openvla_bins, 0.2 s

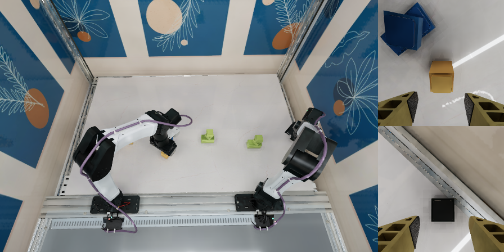R 528 48 1010, 35 15 92, 70 61 -37, 54. L -114 107 950, 1 51 86, 84 47 -29, 53. Camera 939, 0 -52 -86

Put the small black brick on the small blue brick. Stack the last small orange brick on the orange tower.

130 126 132 128 128 127 147 129 129 133 128 128 128 148
